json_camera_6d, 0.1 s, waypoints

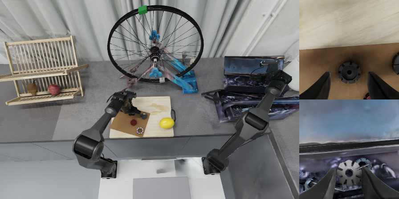R 657 -125 909, 30 -12 95, 95 9 -29, 32. L -119 74 944, 9 34 94, 93 30 -20, 45. Camera 904, -2 -51 -86
{"right": {"position": [0.657, -0.125, 0.909], "rotation": [0.047, -0.989, -0.144, 0.954, 0.087, -0.287], "gripper": 0.032}, "left": {"position": [-0.119, 0.074, 0.944], "rotation": [0.349, -0.891, 0.291, 0.933, 0.299, -0.202], "gripper": 0.045}}

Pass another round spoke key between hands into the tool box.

{"right": {"position": [0.657, -0.119, 0.939], "rotation": [0.048, -0.989, -0.141, 0.964, 0.083, -0.253], "gripper": 0.000}, "left": {"position": [-0.120, 0.084, 0.958], "rotation": [0.352, -0.875, 0.331, 0.933, 0.299, -0.201], "gripper": 0.044}}
